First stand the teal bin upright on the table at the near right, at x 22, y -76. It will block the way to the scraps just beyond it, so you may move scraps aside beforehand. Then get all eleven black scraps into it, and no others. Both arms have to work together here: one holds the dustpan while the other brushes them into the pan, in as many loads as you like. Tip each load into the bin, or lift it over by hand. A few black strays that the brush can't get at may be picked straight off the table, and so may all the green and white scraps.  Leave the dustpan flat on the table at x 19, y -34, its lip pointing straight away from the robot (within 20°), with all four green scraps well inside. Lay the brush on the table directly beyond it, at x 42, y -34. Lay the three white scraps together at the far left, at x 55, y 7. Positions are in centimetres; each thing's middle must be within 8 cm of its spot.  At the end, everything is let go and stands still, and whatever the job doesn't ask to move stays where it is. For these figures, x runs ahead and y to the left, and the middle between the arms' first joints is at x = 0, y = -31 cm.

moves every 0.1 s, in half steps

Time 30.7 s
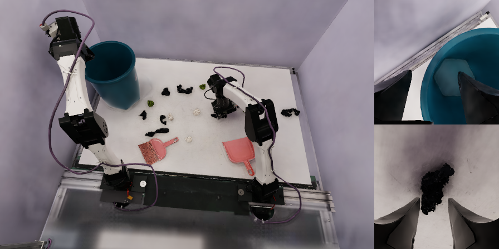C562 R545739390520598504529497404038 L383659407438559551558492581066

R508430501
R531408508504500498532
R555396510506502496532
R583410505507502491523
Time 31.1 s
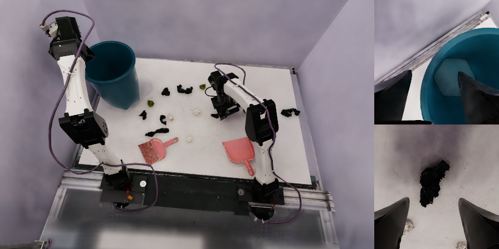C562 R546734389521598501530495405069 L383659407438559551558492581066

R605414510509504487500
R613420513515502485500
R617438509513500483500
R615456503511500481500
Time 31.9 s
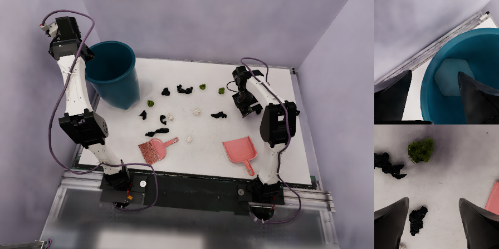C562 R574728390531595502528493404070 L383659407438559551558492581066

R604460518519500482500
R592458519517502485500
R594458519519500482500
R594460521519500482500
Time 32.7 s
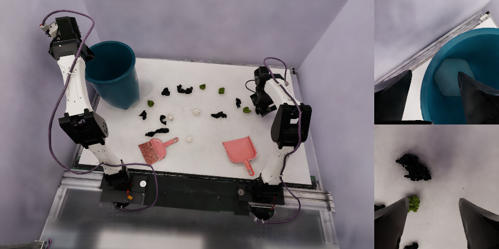C562 R598728391539592504527493404070 L383659407438559551558492581066

R606458518518500480500
R590456517517500481500
R598454518517502481500
R598454520518500478500
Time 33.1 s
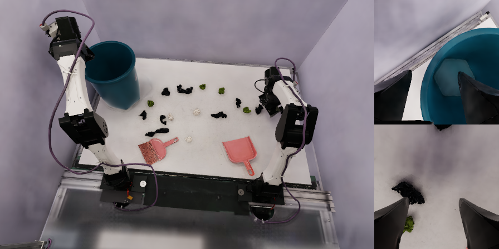C562 R611728392544590506527494404070 L383659407438559551558492581066

R608454521518502476500
R592456517516502479500
R598454518516502479500
R600456518516502479500
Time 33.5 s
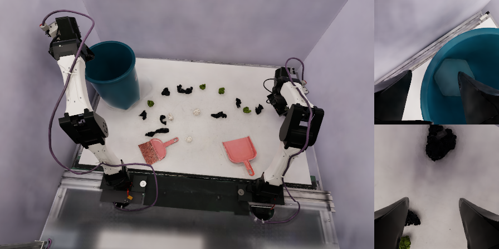C562 R623727393548587509527495404070 L383659407438559551558492581066

R612458519516502479500
R595460514514502479500
R595468514514502479500
R587474515513502481500
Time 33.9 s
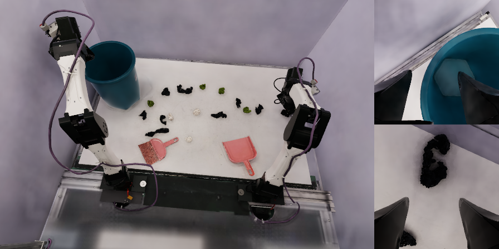C562 R635725394553584511526497404070 L383659407438559551558492581066

R583480515513502481500
R580482516511502483500
R565486513509504485500
R555494512507504487500
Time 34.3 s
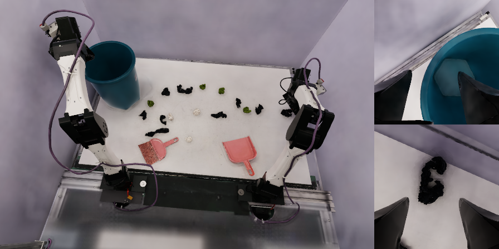C562 R643725395556582514526498404070 L383659407438559551558492581066

R545496512507502489500
R545494512507504489500
R547494510507504489500
R545496508507504489500
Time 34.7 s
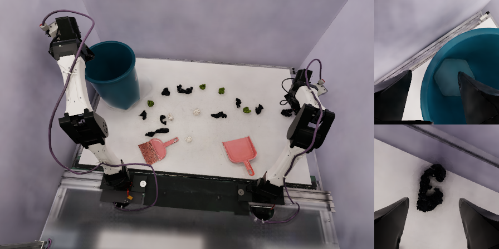C562 R647727395557581514527497404070 L383659407438559551558492581066

R543494509507504491500
R535490509507504491500
R533492507507504491500
R531494508507504493500
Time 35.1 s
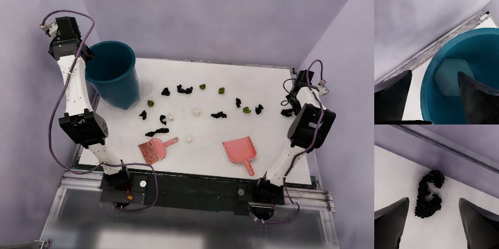C562 R649727396558580514527497404070 L383659407438559551558492581066

R529492508507504493500
R527492506506504494500
R525490506506504494500
R521490506506504494500
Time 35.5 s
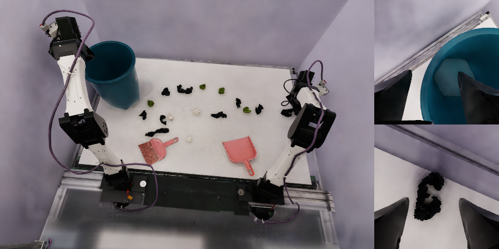C562 R650728396558580514527497404070 L383659407438559551558492581066

R521488508507504493500
R521486508507506493500
R521486506507506493500
R521486506507506493500
R521486506507506493500
R521486506507504493500
R521486506507506493500
R521486506507506493500
R521486506508506495500
R521490506507506491500
R523494508509508487500
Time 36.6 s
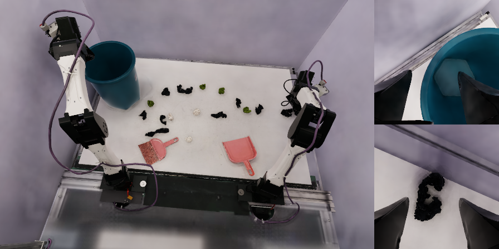C562 R650728396558580515528497404070 L383659407438559551558492581066

R525508512510512479500
R529516514512516471500
R531510516512516473500
R526506520514514477500
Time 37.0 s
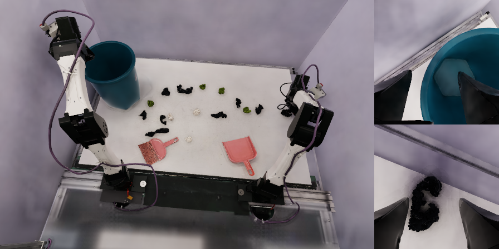C562 R652734395564576512525494403070 L383659407438559551558492581066

R526498522518514478500
R526496520518514480500
R523498516517514481500
R521494516515512485500
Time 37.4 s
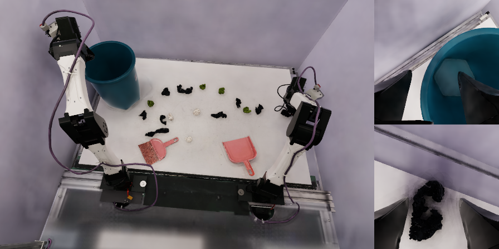C562 R653736396568572512523495403070 L383659407438559551558492581066

R519494517515512487500
R519492515513510489500
R517496513513510489500
R515496511511510491500
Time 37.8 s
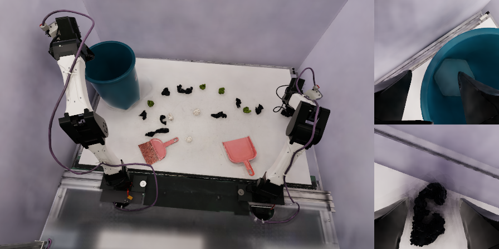C562 R654738397570571513522496403070 L383659407438559551558492581066

R515494509511510491500
R515488511511508493500
R515486511511508493500
R515486509511508493500
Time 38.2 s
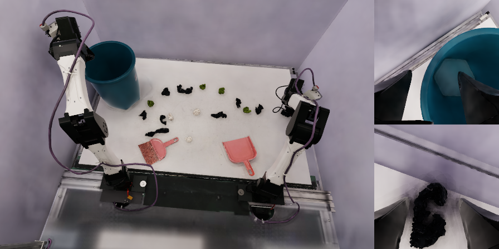C562 R654738397570570513522496402070 L383659407438559551558492581066

R513486509509508493500
R513486509509508493500
R515486509509508493500
R515486509509508493500
R515486509509508493500
R513486509509508493500
R515486509509508493500
R513486507509508493500
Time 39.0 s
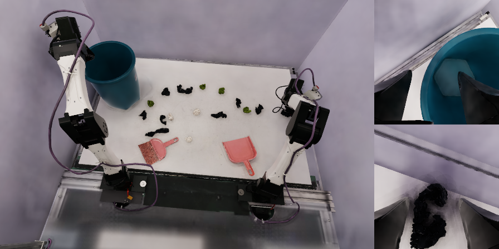C562 R654738397570570513521497402070 L383659407438559551558492581066

R513486507509506493500
R511486507509506493500
R511488507508506495500
R510486505508506495500
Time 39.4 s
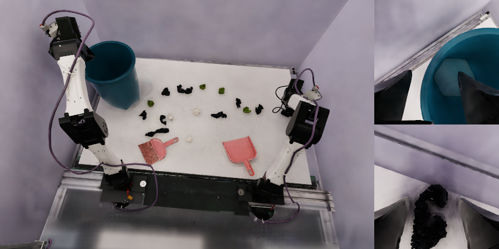C562 R654738397571569513521497402070 L383659407438559551558492581066

R510486505508506495500
R510486505508506495500
R510486505508506495500
R510486505508506495500
R510486505508506495500
R508486505506506496500
R508488505506504496500
R506490504
